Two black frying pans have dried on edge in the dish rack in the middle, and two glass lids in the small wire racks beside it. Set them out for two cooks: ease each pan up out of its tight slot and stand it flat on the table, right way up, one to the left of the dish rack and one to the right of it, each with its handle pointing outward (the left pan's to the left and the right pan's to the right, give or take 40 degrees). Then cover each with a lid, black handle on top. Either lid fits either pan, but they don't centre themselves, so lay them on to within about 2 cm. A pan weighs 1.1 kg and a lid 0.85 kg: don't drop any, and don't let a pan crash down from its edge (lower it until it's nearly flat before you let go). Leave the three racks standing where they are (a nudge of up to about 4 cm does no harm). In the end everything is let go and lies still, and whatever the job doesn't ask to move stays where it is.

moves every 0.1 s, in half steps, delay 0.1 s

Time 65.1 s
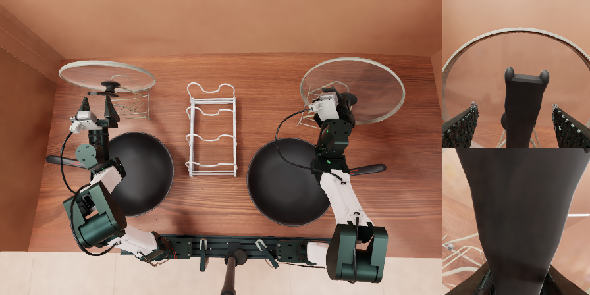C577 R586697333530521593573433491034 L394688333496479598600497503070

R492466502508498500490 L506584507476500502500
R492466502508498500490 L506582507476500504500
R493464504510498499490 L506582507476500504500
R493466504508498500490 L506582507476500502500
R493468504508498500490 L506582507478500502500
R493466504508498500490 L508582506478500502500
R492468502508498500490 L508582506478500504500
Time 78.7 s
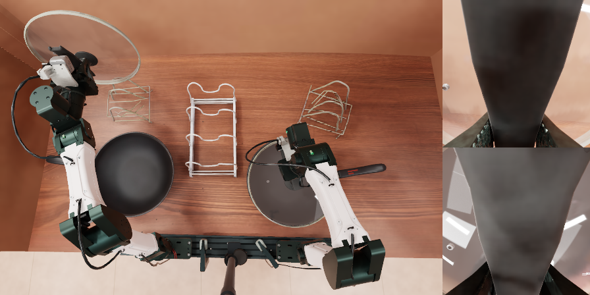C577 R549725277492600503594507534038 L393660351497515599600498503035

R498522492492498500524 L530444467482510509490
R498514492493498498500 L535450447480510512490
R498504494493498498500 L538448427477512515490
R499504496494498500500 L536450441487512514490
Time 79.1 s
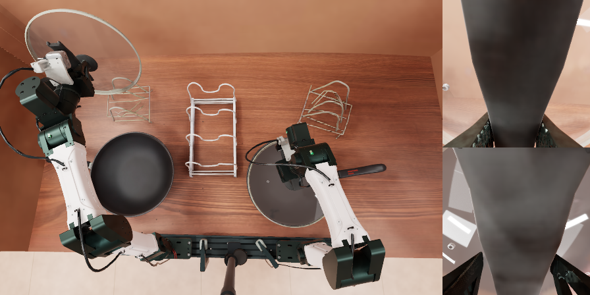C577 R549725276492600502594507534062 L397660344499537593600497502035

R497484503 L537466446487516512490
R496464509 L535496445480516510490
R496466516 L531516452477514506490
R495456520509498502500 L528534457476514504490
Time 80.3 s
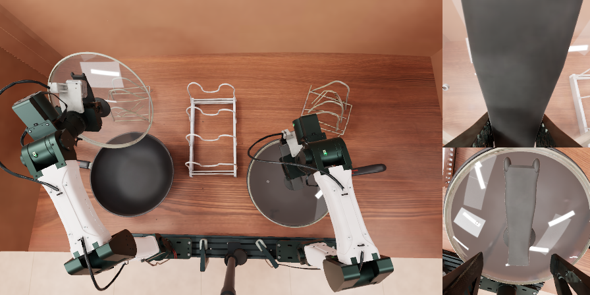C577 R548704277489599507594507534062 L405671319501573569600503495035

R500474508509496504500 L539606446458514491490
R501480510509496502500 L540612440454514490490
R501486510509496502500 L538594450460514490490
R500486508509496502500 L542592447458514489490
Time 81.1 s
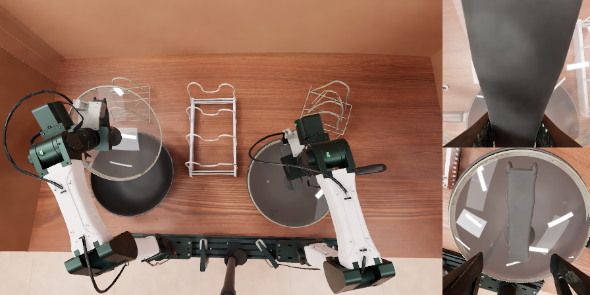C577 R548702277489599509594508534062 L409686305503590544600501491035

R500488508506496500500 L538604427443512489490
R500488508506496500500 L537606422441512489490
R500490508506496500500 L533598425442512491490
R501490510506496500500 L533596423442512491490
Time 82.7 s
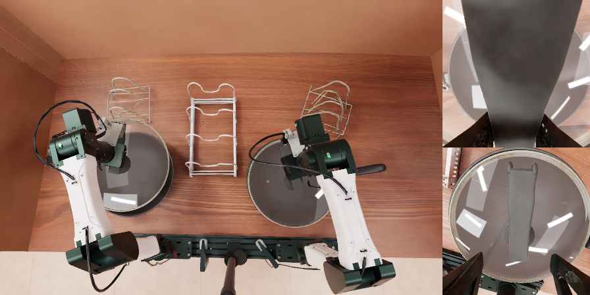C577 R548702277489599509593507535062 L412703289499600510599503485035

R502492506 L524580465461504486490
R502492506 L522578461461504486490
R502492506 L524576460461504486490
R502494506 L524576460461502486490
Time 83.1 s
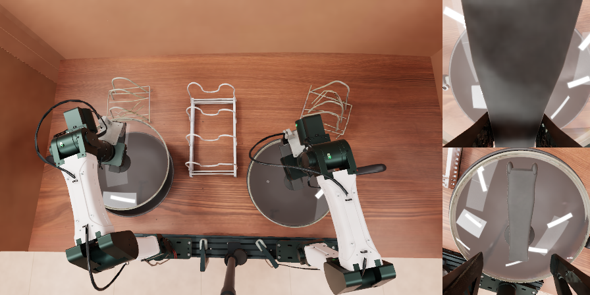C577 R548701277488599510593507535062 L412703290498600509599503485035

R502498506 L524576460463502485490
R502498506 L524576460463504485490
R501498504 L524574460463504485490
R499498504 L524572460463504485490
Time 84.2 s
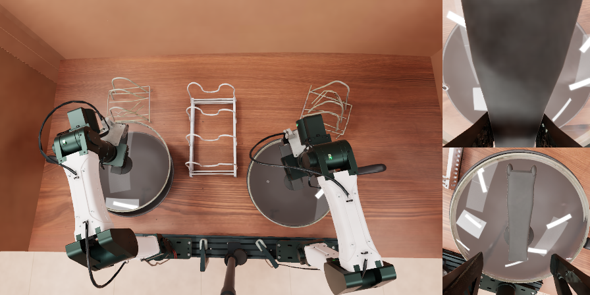C577 R548701278488599510593507536062 L413706289500600505599501484035

R501500504 L518550468472502489490
R499500504 L518550468472502489490
R499500504 L519550470472502489490
R501500504 L518550468472502489490
R501500504 L518550468472502489490
R499500504 L518550468472502489490
R501500504 L518550468472502489490
R501500504 L518550468472502489490
R501500504 L516544475477502492490
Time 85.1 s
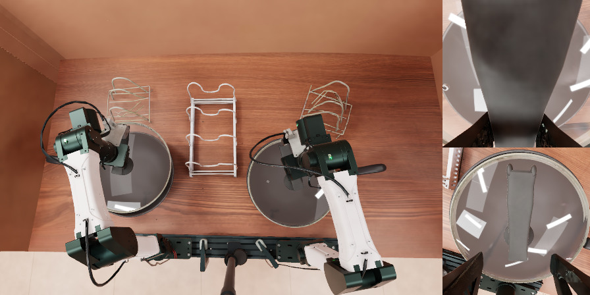C577 R548701278488599510593507536062 L414709287502600499599498484035

R499500504 L510526485486502495490
R499500504 L504508493
R501500504 L503502495
R501500504 L501502496
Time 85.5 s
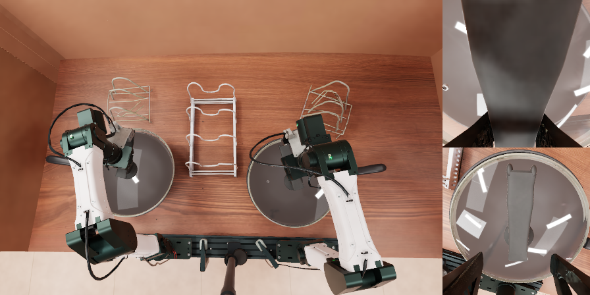C577 R548701278488599511593507536062 L415713285504600494598495483035

R501500504 L501502496
R499500504 L501502496
R501500504 L501502496
L501502496
L501502496
L501502496
L501502496
L501502496
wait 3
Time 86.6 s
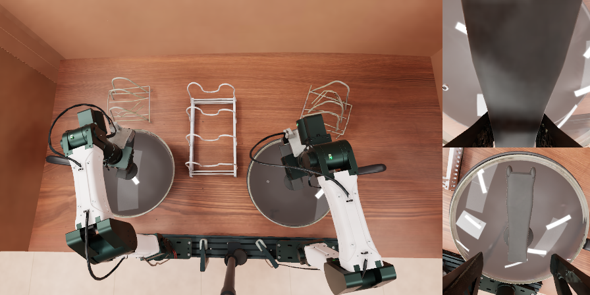C577 R548701278488599511593507536062 L415713285504600493598495483035

hold
L488508495509500504490
L478514494521500507490
L477518492522502506490
L479504493523502508490
L487500497520502505490
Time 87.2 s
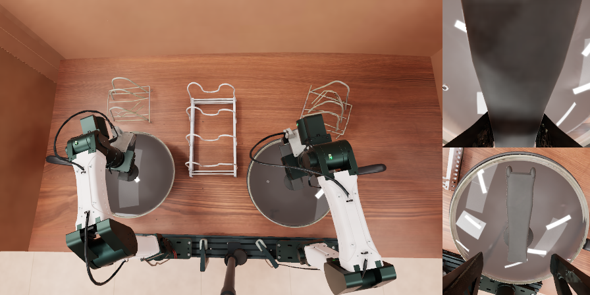C577 R548701278488599511593507536062 L413720283502600498598497483035

L492504502516502504490
L494502502511500501490
L497498503508500500490
L497498505506500498490
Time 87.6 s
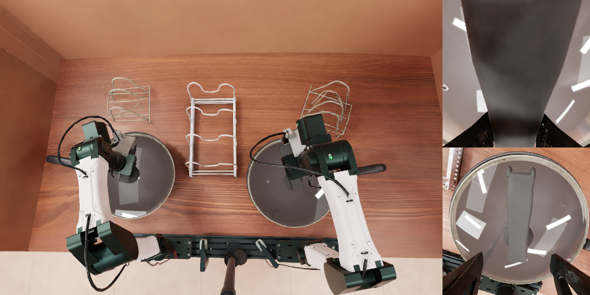C577 R548701278488599511593507536062 L413724283502600499598498482035

L499504504503500497490
L501512504501500496528
L501520504499498496528
L501510502499498496523
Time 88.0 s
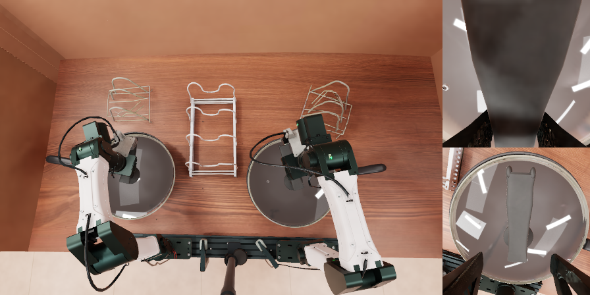C577 R548701278488599511593507536062 L413724282502600499598498482061

L502502501
L501478502
L500456506
L493430521509498502500
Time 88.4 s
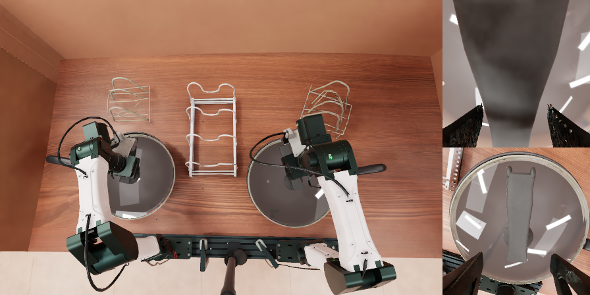C577 R548701278488599511593507536062 L414721281503600496598496482061

L492418523514500505500
L491408521519498507500
L491400519523498508500
L492412515523498508500
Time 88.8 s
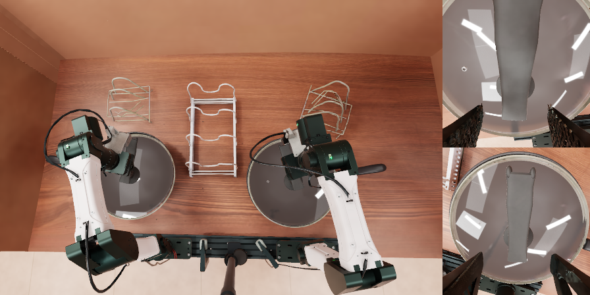C577 R548701278488599511593507536062 L413707282501600501598499482061

L493432512521498507500
L494464510512498505500
L496482507507498502500
L496490507
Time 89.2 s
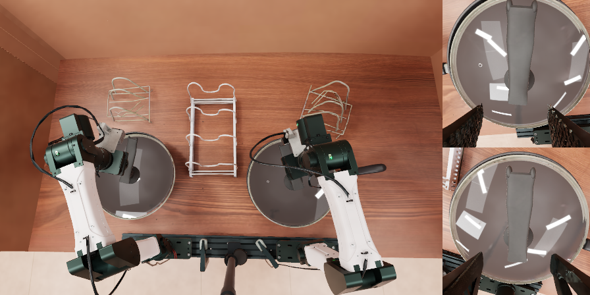C577 R548701278488599511593507536062 L413700283498600507598503482061

L496492507
L494492510506498500500
L494492510506498500500
L496492509506498500500
L496492509506498500500
L496492509506498500500
L496492509506498500500
L496492509506498500500
L496492509
L498494507
L499496504
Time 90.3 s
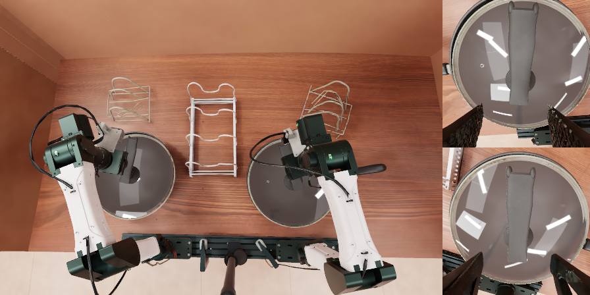C577 R548701278488599511593507536062 L412699283498600508598504482061

L499496502
hold
hold
hold
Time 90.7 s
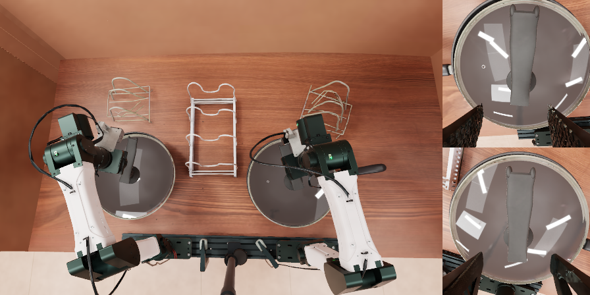C577 R548701278488599511593507536062 L412699284497600508598504482061

hold
hold
hold
hold
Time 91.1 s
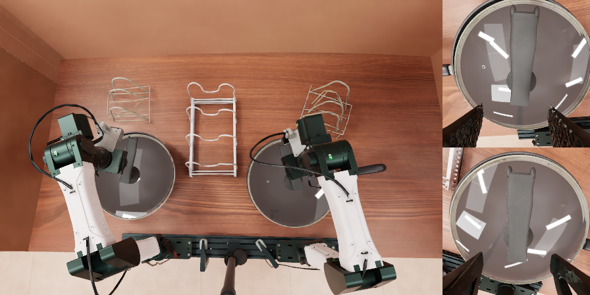C577 R548701278488599511593507536062 L412698284497600509598504482061

hold
hold
hold
hold
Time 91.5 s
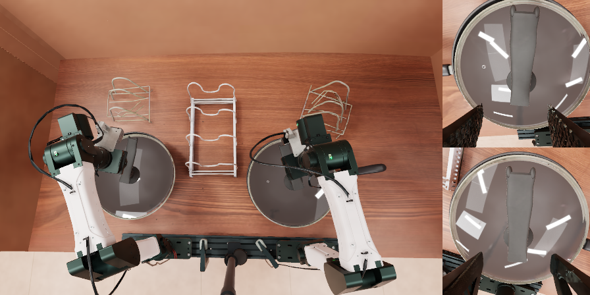C577 R548701278488599511593507536062 L412698284497600509598504482061

hold
hold
hold
hold
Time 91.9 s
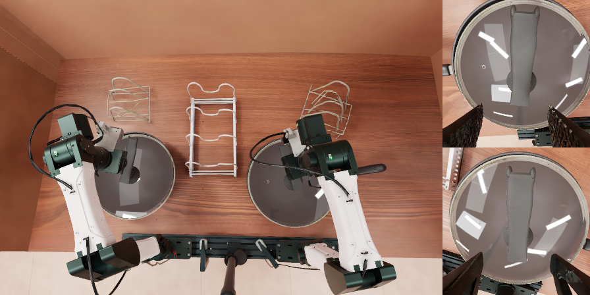C577 R548701278488599511593507536062 L412698284497600509598504482061

done
